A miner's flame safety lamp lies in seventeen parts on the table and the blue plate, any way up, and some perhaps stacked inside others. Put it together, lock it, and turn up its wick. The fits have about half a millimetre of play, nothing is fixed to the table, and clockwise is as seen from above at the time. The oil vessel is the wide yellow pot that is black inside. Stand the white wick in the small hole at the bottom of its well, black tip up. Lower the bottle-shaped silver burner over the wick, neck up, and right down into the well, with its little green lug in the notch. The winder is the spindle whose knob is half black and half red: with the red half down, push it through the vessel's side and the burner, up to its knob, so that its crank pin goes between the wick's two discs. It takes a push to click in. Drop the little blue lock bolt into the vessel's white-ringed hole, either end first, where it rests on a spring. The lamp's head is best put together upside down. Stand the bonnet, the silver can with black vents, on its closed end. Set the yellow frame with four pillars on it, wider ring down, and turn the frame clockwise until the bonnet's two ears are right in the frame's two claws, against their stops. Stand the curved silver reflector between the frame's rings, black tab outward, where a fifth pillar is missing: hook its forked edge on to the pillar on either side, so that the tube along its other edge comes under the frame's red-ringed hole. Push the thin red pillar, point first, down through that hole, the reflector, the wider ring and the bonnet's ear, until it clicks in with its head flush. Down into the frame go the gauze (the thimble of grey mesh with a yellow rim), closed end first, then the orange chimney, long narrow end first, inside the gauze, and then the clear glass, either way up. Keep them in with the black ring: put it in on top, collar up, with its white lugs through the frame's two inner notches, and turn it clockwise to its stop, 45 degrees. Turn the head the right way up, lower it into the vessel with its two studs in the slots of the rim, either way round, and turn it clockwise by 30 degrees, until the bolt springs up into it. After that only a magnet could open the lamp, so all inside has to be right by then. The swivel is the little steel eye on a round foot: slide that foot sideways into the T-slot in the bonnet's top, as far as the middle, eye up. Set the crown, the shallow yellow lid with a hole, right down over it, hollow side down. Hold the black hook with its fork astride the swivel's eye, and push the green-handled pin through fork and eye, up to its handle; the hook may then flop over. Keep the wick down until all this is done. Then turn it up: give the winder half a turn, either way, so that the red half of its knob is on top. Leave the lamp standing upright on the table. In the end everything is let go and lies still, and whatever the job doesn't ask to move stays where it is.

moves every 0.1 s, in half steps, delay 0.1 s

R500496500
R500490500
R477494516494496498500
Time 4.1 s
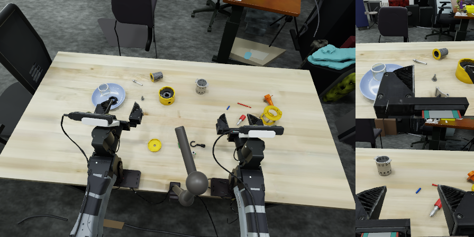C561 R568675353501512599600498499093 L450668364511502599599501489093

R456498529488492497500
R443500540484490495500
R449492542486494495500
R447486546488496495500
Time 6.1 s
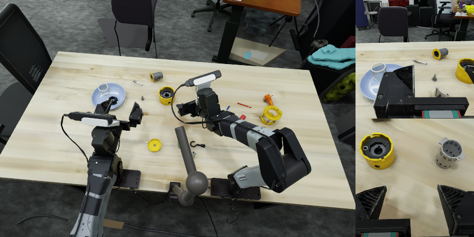C561 R523688381475560576593493537093 L450668364511502599599501489093

R406494551484480501500
R404492551484478501500
R409490547486480503500
R415492544488480503500
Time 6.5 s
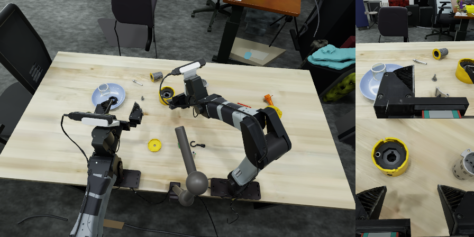C561 R511691388471571565589495545093 L450668364511502599599501489093

R425492538490482503500
R432492533492484503500
R440492529494486502500
R451490522496488502500
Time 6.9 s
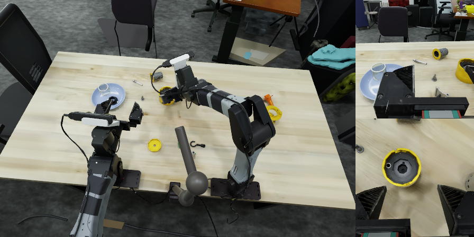C561 R503692394468576557586498551093 L450668364511502599599501489093

R461496517500492502500
R469500514500494504500
R471504514500494502500
R471504516502494504500
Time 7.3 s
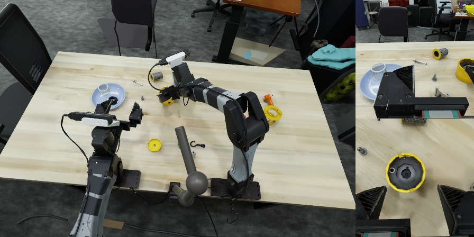C561 R500693396467578554585499553093 L450668364511502599599501489093

R473502516502496504500
R473502516
R473500516
R475494516504496504500
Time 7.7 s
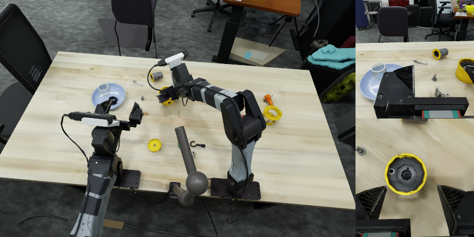C561 R499696397467578553585499553093 L450668364511502599599501489093

R475490514504496504500
R475486512504496504500
R477486512504496504500
R477488510504496504500
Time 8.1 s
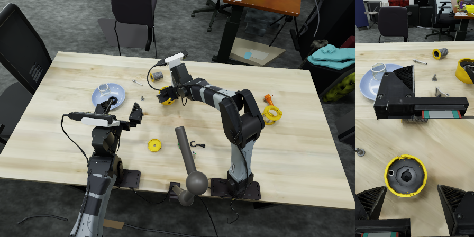C561 R499697398467578553585499553093 L450668364511502599599501489093

R479490508502496504500
R482492505
R488494503
R494496502
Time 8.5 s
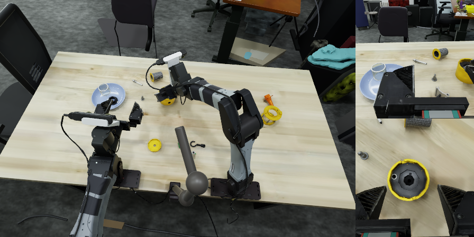C561 R497696399466577553584500554093 L450668364511502599599501489093

hold
hold
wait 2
R494516504
R489528509502500500500
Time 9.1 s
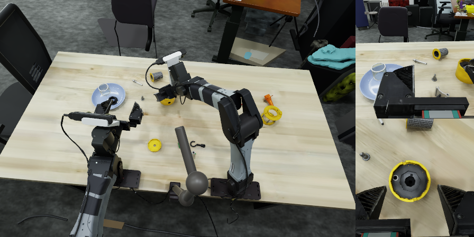C561 R496695399465577553584500555093 L450668364511502599599501489093

R488536507
R494536502
R498530502
R500526504
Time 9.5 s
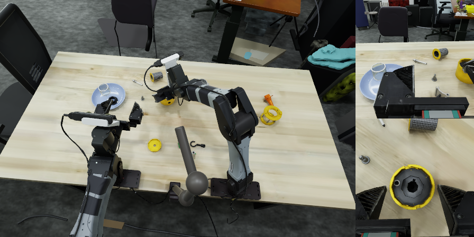C561 R493700401464576554583500555093 L450668364511502599599501489093

R502520500
R502520500
R502518502
R504522504
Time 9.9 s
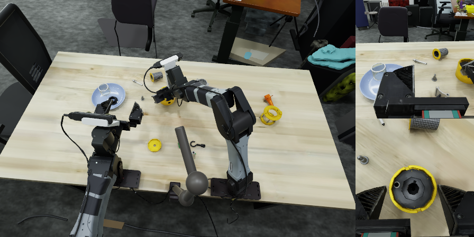C561 R492702401464576554583500556093 L450668364511502599599501489093

R504526502
R506520502
R506512500
R506506500
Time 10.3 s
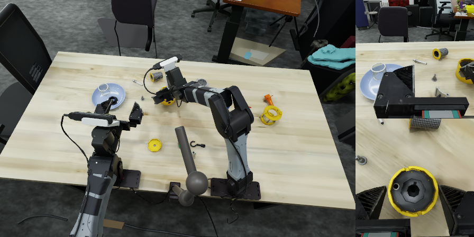C561 R492705402464576553583500556093 L450668364511502599599501489093

R508504499
R508504499
R506504500
R506504500
R506504498
R506504498
R504504498
R506504498
R504504498
R504504498
R504504498
R504504498
R502504496
R502504498
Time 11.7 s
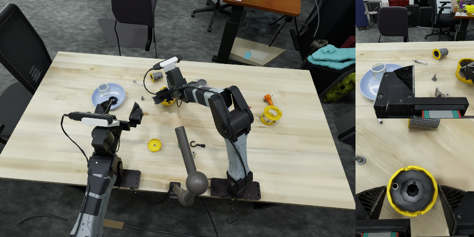C561 R492705402465577554583500555093 L450668364511502599599501489093

hold
hold
R500500500500502500460
R500498500500500500460
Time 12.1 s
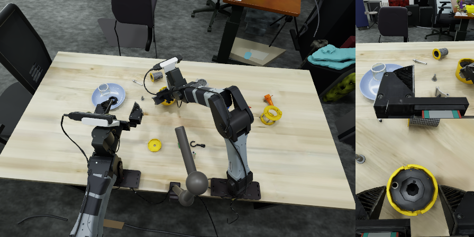C561 R492706401465577553583500555088 L450668364511502599599501489093

R500500500500500500460
R500498500500500500460
R500500500500500500460
hold
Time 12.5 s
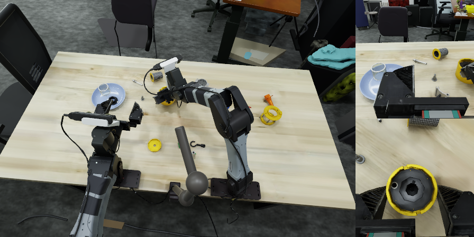C561 R493706402465577553584500555084 L450668364511502599599501489093

R502478506504500504490
R507458510506500506490
R514436499506494506490
R517416487506486506490
R526408466508472505490
R527402458513460509490
R524402446515450509490
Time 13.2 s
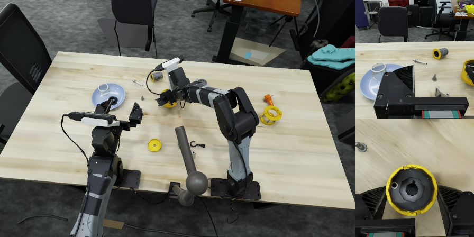C561 R497703396463579548580501560084 L450668364511502599599501489093

R520406440517444509490
R513418437517440509490
R511428433517438511490
R513442433515438511490
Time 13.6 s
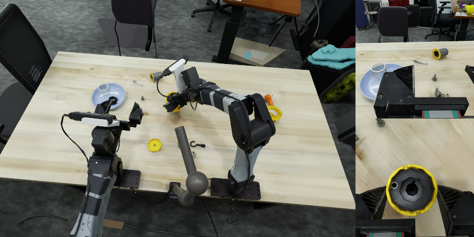C561 R503698386453579538565501576084 L450668364511502599599501489093

R513450431515438511490
R511458431517438513490
R509462431517438515490
R504476442515444513490
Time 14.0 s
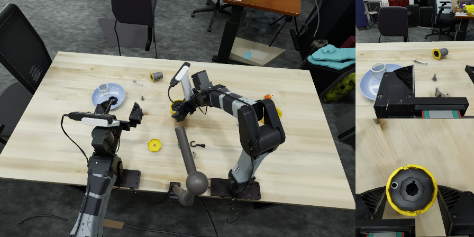C561 R508699374445580524543503590084 L450668364511502599599501489093

R495486456513454511490
R491490467511464511490
R492492473507472512490
R493490480505478512490
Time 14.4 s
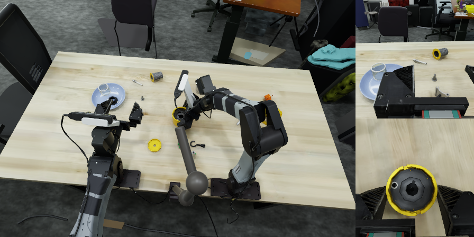C561 R509702366442580514525502597084 L450668364511502599599501489093

R491492493505484512490
R490494499503490512490
R490500501503492512490
R490500501501494512490
